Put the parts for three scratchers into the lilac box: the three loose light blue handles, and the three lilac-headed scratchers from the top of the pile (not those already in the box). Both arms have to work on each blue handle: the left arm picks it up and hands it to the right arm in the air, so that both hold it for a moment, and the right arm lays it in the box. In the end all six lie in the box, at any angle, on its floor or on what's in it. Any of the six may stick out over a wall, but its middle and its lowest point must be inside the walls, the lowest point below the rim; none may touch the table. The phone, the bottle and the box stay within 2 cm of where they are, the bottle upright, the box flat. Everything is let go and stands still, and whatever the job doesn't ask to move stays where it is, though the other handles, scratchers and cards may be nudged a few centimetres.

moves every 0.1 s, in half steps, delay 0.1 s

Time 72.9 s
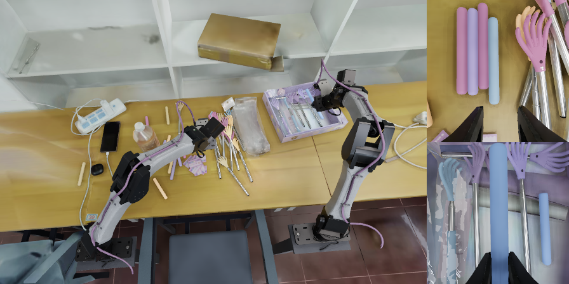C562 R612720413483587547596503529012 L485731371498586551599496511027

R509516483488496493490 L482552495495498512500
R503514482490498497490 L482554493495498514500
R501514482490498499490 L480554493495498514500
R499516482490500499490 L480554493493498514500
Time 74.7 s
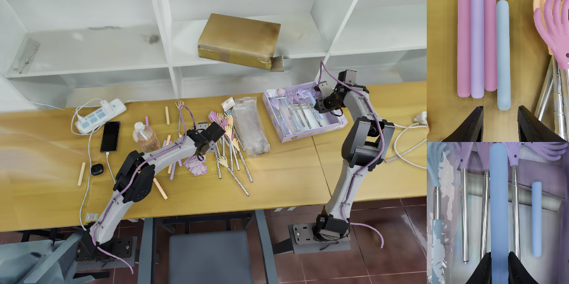C562 R613722410485589542595502530012 L482739370493587549599502511027

L502492500
L502490502
R500516500 L504494504
R500534500 L508496507
R500558500 L509498509
R498578498 L511502513
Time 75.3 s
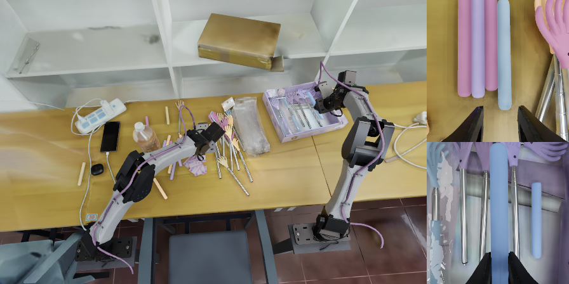C562 R613724410485589543595501530012 L483739371493587549599502511027

R500582502 L509510511
R500578504 L506522504
R499558508 L502536498
R500544506 L500544498496500504500
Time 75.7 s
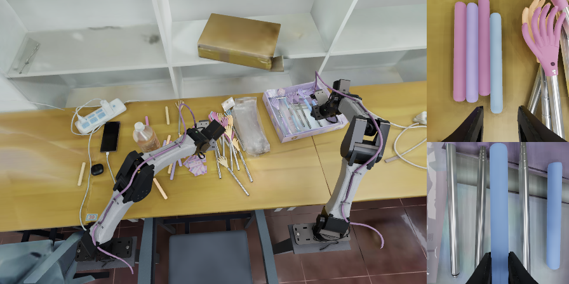C562 R613735409485590541595503530012 L484736372495586551599499511027

R500530506 L500550500496500504500
R500524504 L498554500496500504500
R500520502 L498556498494500506500
R498518498 L496554496494500506500
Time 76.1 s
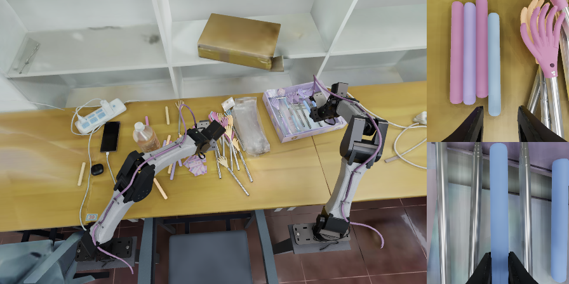C562 R613739411485589543595501530012 L485738373495586552599499511027

R498518496 L494552494494500506500
R498516494 L494546496496500504500
R498516494 L496542496
R496516494 L494540494496500504500
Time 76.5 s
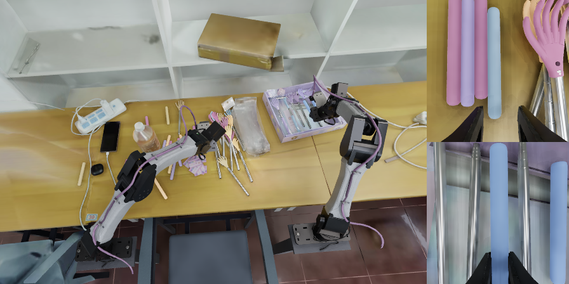C562 R613739411485589544595501530012 L484740372495586551599499511027

R498516494 L496534496
R498510498 L496534496496500504500
R498504500 L496532496496500504500
L496530496496500504500
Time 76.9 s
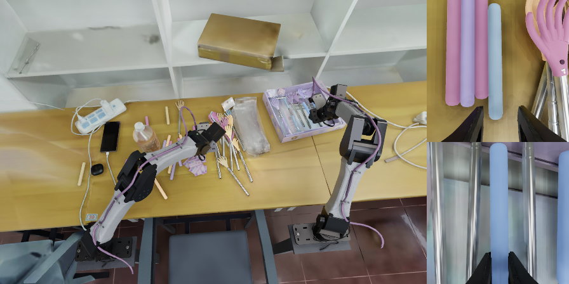C562 R613741410485589542595502530012 L484741372495586551599499511027

L496526496496500504500
L498516498
hold
hold
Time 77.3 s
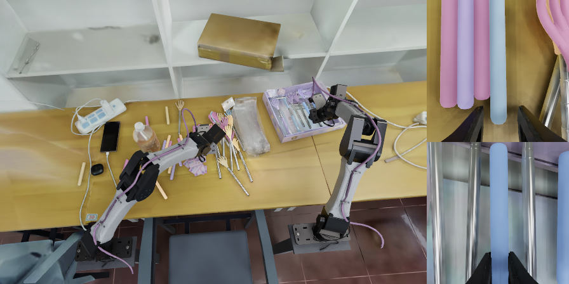C562 R613741410485589543595502530012 L484745372493587550599501511027

hold
hold
R498498500500500500514 L502498500500500500484
R500496500500500500511 L502498500500500500484
R500470500504500500509 L500500500500500500479
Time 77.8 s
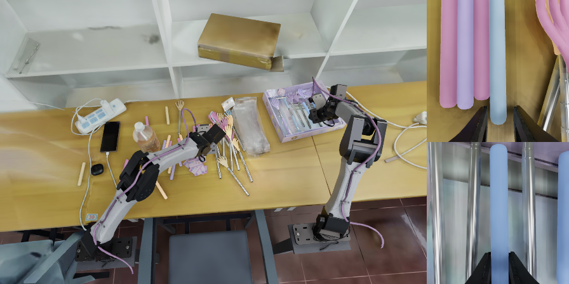C562 R613741410485589543595502530023 L484745372493586550599501511012

R498444500 L500500500500500500487
R500398500510500499500 L500500498500500500489
R500354502514500497500 L500498498500500500489
R482312503522500499500 L500480500500500500489
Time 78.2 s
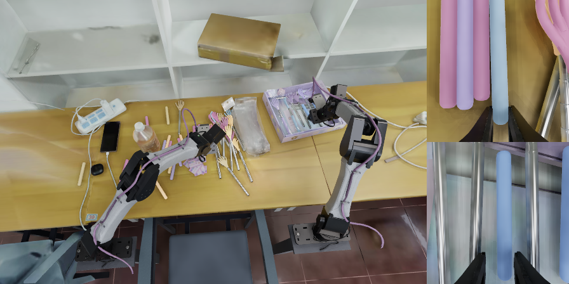C562 R612739409484590541595503530023 L484745372493586550599501511011

R464296502524502502500 L498464500
R411338476511506523500 L500438500
R365390455497508544500 L502416500
R328440439484510559500 L502390500501502482490
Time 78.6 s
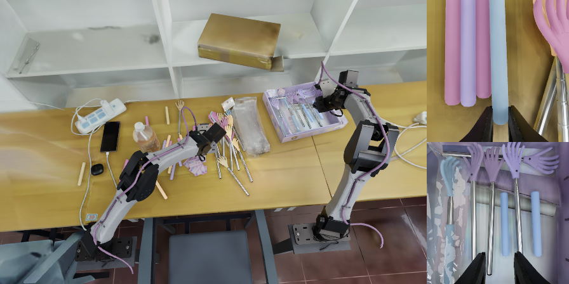C562 R605712409481584551596504529023 L484741372492587549599502511011

R315470426478512565500 L502370498502502466490
R317476424478514567500 L506362494505504448490
R320466432482516567500 L514356501508504432490
R323450444488518565510 L544374497511506421490
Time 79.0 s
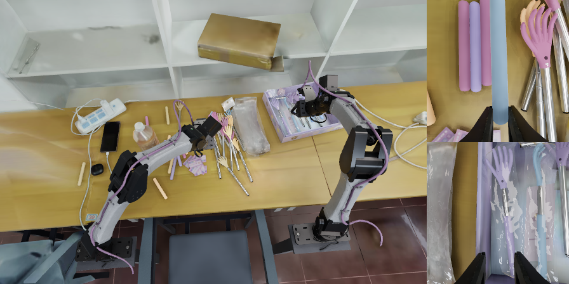C562 R576714395458582539591537521023 L483727370506588547599487510011

R323442452492520566510 L573394491512506415490
R323440456492520568506 L608418479512508413490
R323442456492520568500 L626428472512506411490
R330440465492520568500 L638426467514506407490
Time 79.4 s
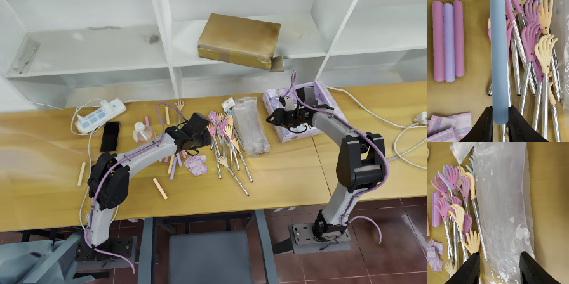C562 R549714384439571534578562509032 L490722367535580548589456509011

R338438467494520566500 L645416461514506405490
R363434479498518558500 L634404467516506405490
R385430488501518552500 L624392476518504409490
R429428505507514539500 L587396492517502429490
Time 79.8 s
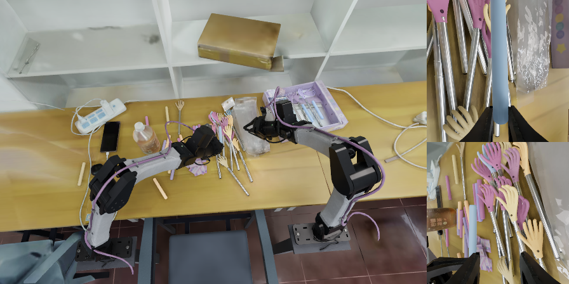C562 R526714376425558533560580497032 L508722360561563548569428507011

R463434516510512527500 L554408500515502449490
R485446517511508517500 L530428504510502467490
R493454514511506511500 L516450501507502478490
R495462508510504507500 L510458499505502482490
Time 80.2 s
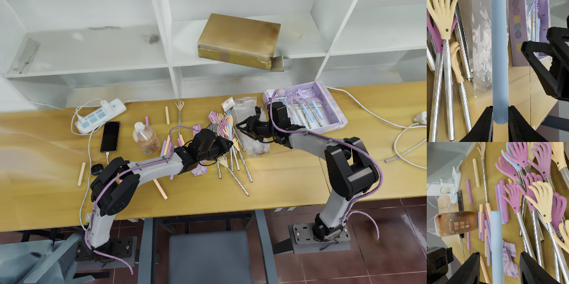C562 R522710377422551536553585495032 L514716360569551551557418504011

R498466506510504505500 L508462497505502484490
R498468506510502503500 L506464496505502488490
R500476506508502503500 L504466498505502490490
R502486506506502500500 L504466500507500492490
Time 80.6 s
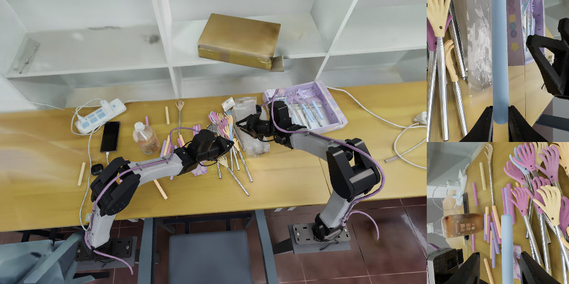C562 R521706378421548538551586497032 L515715359572548550554416504011

R502496504 L502470500506500494490
L500484500
hold
L498508500
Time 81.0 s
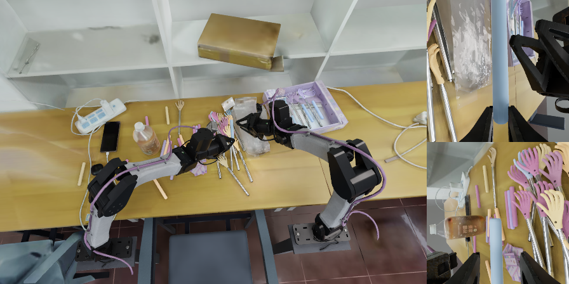C562 R522706378421548539551586497032 L516710360574544552550414501011

L498510500
L498508500
L498508502
L498508500
L498508500
L498508500
L498508500
L500508500
R486508499 L500508498
R470516496 L500506500
R460520497 L498506500
R454526497 L500506500
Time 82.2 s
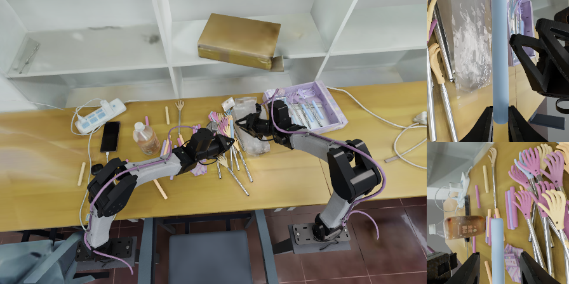C562 R519705377421547539551586499032 L515710360573544551551414502011

R462532503
R469536508496504500500
R477530511496504500500
R481524511
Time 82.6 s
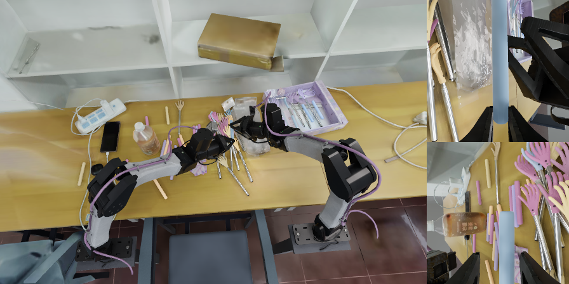C562 R515707376421547539551586500032 L515710360573544551551414502011

R485520511
R489518511
R489518509
R489518509
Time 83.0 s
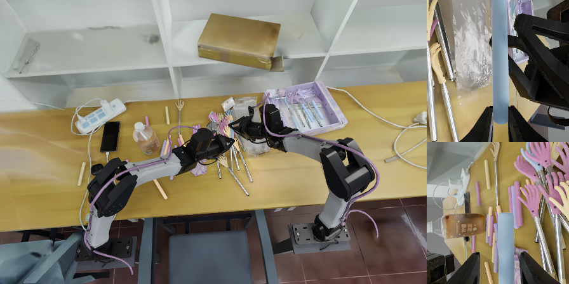C562 R514708376421547539551586500032 L515710360573544551551414502011

R489518509
R491516507
R494508504
hold
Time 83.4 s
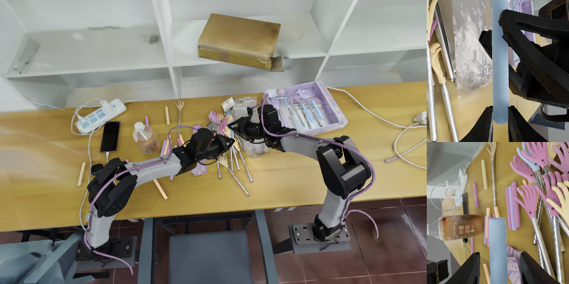C562 R513710377421548539551586498032 L515710360573544551551414502011

R498496502
hold
hold
hold
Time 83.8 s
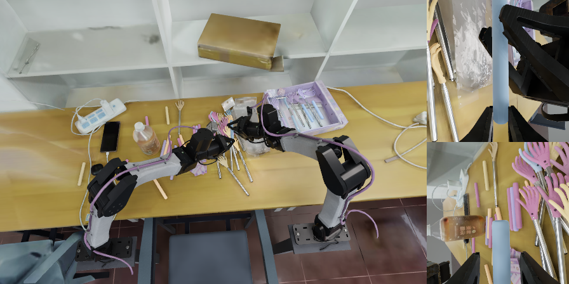C562 R513710377421547539551586498032 L515710360573545551551414502011

hold
hold
R502502498498500500469
R502502498498500500469
R502502498500500500487
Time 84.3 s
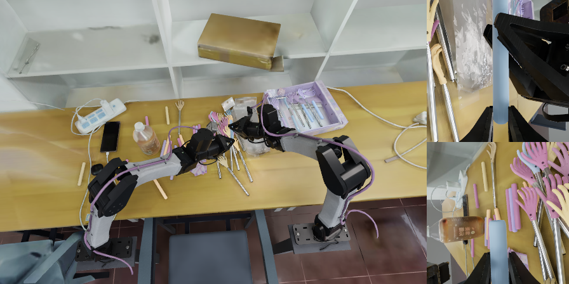C562 R513710378422548540552586498012 L515711360573544552551414502011

R498498496498498502490
R498498496498498502490 L500500498498502500517
R498498496498498502490 L500498498498502500517
R520500497 L478486499498502500514
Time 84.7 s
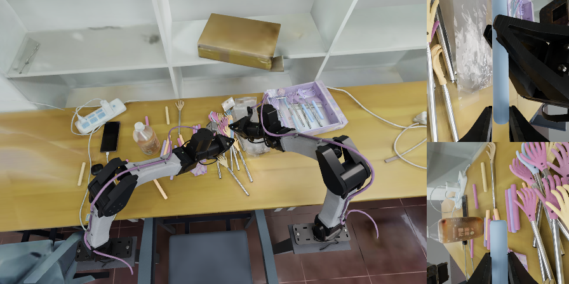C562 R513710378422548540552586498012 L515711360573545552551414502019

R540500501 L456472497
R562502506503498492490 L431462485499502508500
R583504514505498484490 L405450480501500514500
R608504533510496467490 L374452462502498532500
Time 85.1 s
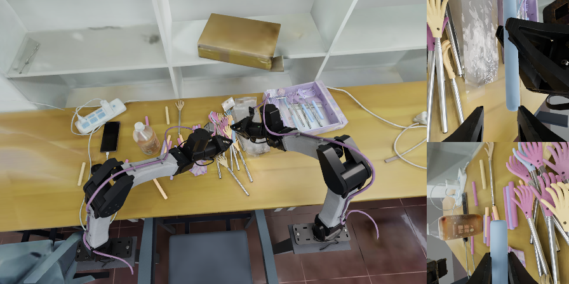C562 R517712378422549538552586497012 L510711358572548550554416503027

R616504538515490453490 L360458441503500546500
R627502550518484441490 L349472422502502558500
R639510553519482431490 L339484417502500566500
R651534552515482423490 L348502430500498564500
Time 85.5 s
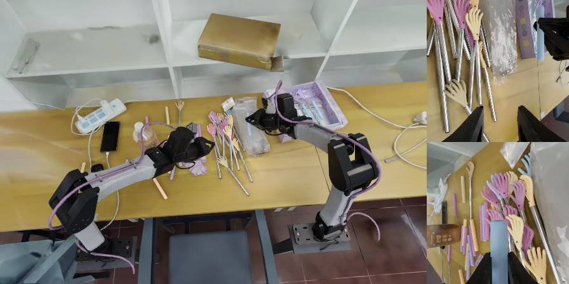C562 R534709389431558543566575505012 L491703350562560550569428501027

R657560544508482416490 L362512439498498560500
R662574539504484414490 L402518459495498544500
R664566539504484414490 L433518476496498528500
R660556541506484414490 L459514487497496516500
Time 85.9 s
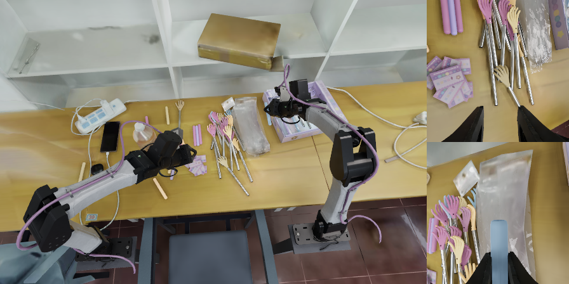C562 R555712401452574547587547516012 L476702342547573550584446500027

R655548544506484416490 L470506492499496508500
R632560533501484426490 L478498495502496506500
R611572521494486437490 L480496497
R576590503485490455490 L484492499
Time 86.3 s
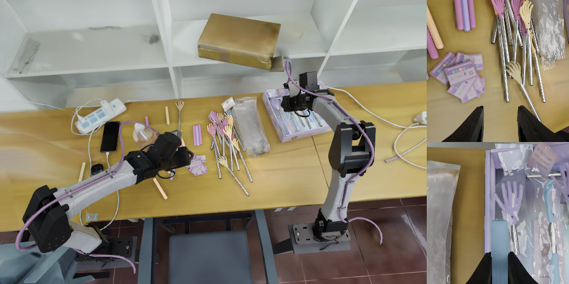C562 R577719411479584550596510524012 L472704341542576549587451501027

R551598493478494470490 L490492499
R531596488477496482490 L494494500
R521592485477498488490 L498500500
R519570485483500491490
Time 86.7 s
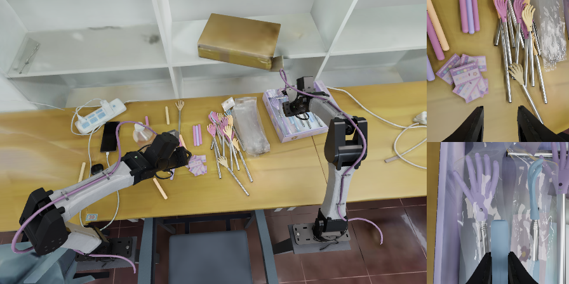C562 R580733411485590542596503528012 L471703341541576551587452501027

R517554487488500493490
R517534489492500493490
R517526491494500494490
R515526489494500494490
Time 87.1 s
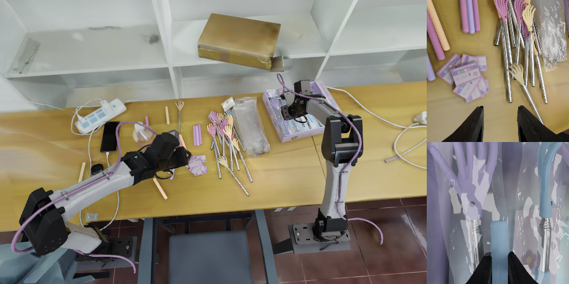C562 R580737411486591540596503528012 L471703341541576550587452501027

R515528487492502495490
R515526485492502495490
R515526483492502495490
R515526483492502495490
